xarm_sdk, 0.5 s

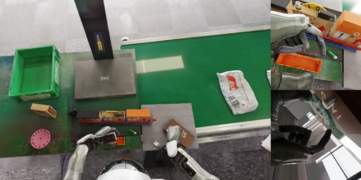R 341 -283 81, 18 -62 -77, 96 27 0, 64, tips 22 103 124, 22 178 123, 2 108 56, -15 114 66, -36 110 60. L 315 77 147, -32 -73 -60, -93 35 7, 34, tips 21 -112 124, 23 -156 127, 2 -109 60, -15 -115 69, -37 -114 64. Camera 73 -34 1300, 43 -1 -90, -3 -100 -1
right.set_servo_cartesian([340.5, -283.2, 80.7, 179.7, 39.9, 105.7])
right.set_gripper_position(595)
right.move_thumb(22.5, 103.4, 123.6)
right.move_index(22.2, 177.6, 123.1)
right.move_middle(1.8, 107.6, 56.2)
right.move_ring(-14.9, 114.3, 65.6)
right.move_little(-36.0, 109.9, 60.4)
left.set_servo_cartesian([315.0, 77.0, 146.5, 173.6, -52.6, -105.3])
left.set_gripper_position(318)
left.move_thumb(20.9, -111.7, 123.7)
left.move_index(22.6, -155.9, 126.7)
left.move_middle(1.7, -109.1, 60.2)
left.move_ring(-14.8, -114.9, 68.7)
left.move_little(-36.9, -114.3, 64.4)

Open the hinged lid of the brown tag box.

right.set_servo_cartesian([340.7, -286.5, 71.2, 180.0, 40.3, 105.9])
right.set_gripper_position(409)
right.move_thumb(22.5, 106.3, 122.0)
right.move_index(22.8, 162.0, 123.9)
left.set_servo_cartesian([315.0, 77.0, 146.4, 173.6, -52.5, -105.3])
left.set_gripper_position(343)
left.move_thumb(20.8, -112.0, 123.4)
left.move_index(22.6, -155.7, 126.7)
